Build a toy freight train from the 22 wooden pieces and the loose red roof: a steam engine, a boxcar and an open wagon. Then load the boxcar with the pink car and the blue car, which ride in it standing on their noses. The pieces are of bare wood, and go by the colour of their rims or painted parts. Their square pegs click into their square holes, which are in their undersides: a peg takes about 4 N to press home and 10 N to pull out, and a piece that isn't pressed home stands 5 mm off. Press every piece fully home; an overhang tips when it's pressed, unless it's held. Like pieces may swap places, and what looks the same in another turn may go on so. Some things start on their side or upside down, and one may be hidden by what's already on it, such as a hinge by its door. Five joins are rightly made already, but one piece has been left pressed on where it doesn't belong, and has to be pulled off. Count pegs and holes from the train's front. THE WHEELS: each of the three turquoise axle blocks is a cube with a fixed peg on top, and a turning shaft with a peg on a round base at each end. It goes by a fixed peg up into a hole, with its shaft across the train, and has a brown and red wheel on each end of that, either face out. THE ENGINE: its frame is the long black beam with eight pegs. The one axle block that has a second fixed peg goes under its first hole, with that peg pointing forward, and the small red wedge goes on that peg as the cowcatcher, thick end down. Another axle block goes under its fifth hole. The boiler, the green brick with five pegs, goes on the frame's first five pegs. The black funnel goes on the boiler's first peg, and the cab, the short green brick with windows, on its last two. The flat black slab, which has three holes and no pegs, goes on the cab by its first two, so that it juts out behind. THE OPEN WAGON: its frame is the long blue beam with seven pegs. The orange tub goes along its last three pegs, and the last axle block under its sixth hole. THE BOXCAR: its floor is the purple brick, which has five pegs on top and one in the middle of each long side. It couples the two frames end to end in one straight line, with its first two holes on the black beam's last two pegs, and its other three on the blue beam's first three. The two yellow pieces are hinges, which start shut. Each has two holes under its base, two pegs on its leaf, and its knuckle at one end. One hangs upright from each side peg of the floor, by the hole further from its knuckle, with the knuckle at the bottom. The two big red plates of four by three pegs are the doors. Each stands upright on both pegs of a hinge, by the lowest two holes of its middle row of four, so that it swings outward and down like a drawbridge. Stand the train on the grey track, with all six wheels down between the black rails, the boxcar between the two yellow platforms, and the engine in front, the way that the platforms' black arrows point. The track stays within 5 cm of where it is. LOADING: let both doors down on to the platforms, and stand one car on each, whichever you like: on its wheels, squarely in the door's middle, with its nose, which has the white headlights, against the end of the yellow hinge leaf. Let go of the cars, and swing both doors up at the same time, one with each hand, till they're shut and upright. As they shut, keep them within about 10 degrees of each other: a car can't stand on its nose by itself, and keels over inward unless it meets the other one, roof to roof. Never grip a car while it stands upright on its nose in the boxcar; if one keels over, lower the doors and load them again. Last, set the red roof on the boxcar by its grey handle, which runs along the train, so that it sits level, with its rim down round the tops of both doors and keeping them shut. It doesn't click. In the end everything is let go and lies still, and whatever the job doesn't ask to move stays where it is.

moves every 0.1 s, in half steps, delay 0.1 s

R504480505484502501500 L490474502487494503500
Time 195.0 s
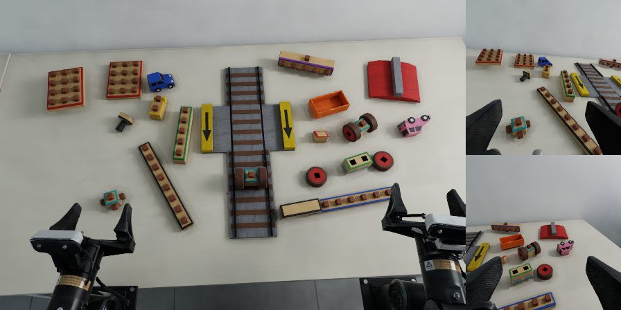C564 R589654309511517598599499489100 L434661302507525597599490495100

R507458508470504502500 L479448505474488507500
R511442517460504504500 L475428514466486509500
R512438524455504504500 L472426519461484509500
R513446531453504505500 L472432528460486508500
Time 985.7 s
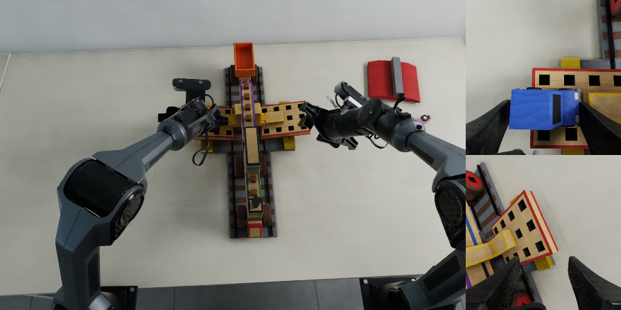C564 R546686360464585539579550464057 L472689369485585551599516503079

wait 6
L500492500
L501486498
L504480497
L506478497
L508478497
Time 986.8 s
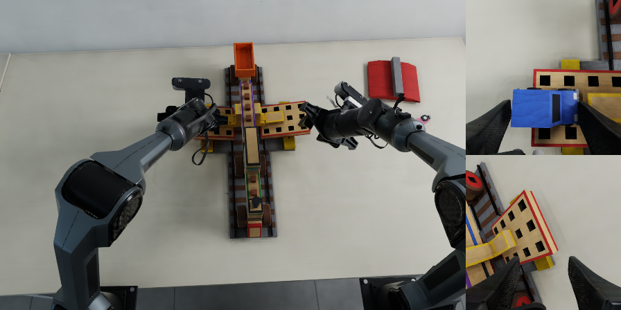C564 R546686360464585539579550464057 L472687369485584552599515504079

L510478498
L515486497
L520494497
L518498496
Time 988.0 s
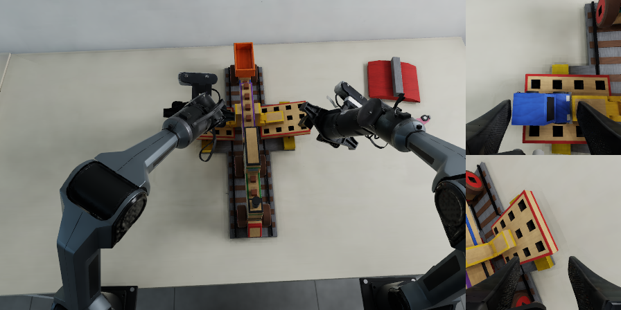C564 R546686360464585539579550464057 L476684370485584552599516503079

L509508496
L509508496
L509508496
L510508494
L508508493
L507506495
L506506497
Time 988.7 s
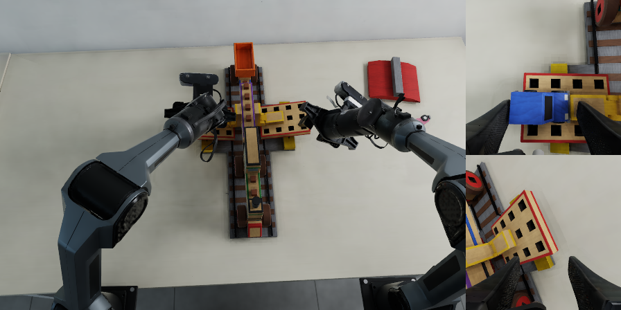C564 R546686360464585539579550464057 L477685370485584552599516503079

L506506497
L506504497
L506504497
L506504497
L506504497
L506504497
L504504497
L504502497
L503502499
hold
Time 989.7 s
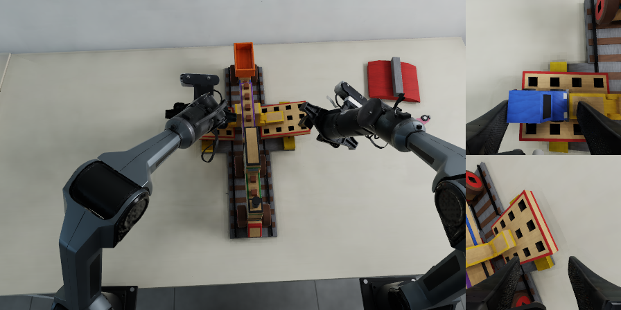C564 R546686360464585539579550464057 L477685369485585551599516504079

R516500508495516506538 L501478494
R533500515491530513538 L500456487499502502500
R546500519488542519524 L503432481
R553502520487546520505 L509416482
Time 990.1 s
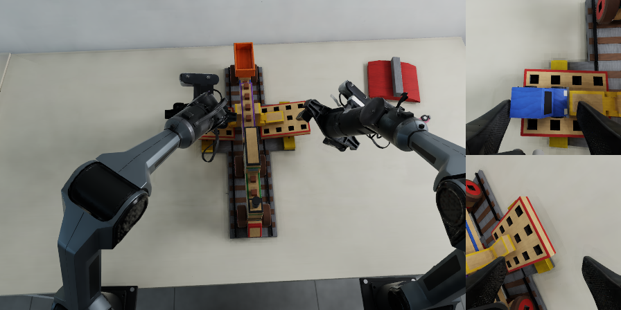C564 R550686362465584541572552454095 L477681368484585550599516504079

R551502519485546521500 L508436488
R552502518485546521500 L504464493
R553504516485546521500 L500486496
R552508513485546521500 L501492498
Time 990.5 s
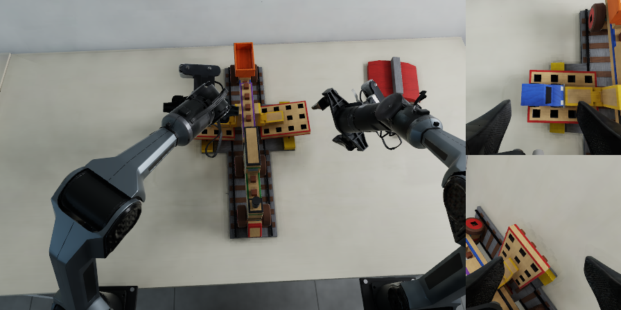C564 R559685365467583545549556433095 L478674366484585550599517504079

R552508513486546522500 L501492498
R552508513486546522500 L501492498
R554508512485546524500 L500492500
R554508512485548524500 L500492500
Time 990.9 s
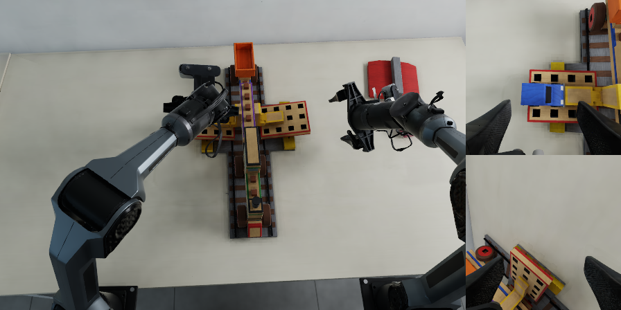C564 R567685367469582548528556422095 L478674366484585550599517504079

R554508510485548524500 L500492500
R554508508487546525500 L500492500
R554508508487546525500 L500492500
R555506506487546525500 L500492500
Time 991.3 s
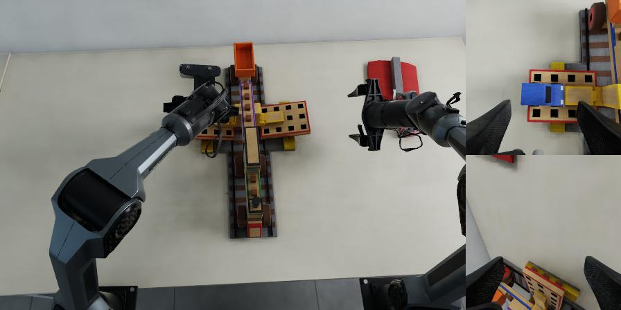C564 R577684369472581551497553415095 L478674366484585550599517504079

R554506505487546525500 L500494500
R555508503489546526500
R555508503489546526500
R555508502490546528500
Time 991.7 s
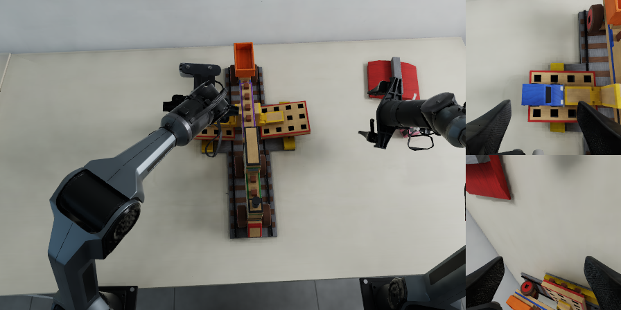C564 R586684370476580554470547417095 L478673366484585551599517503079

R554508501490546528500
R555508499490544528500
R555508499491544527500
R555506497491544527500
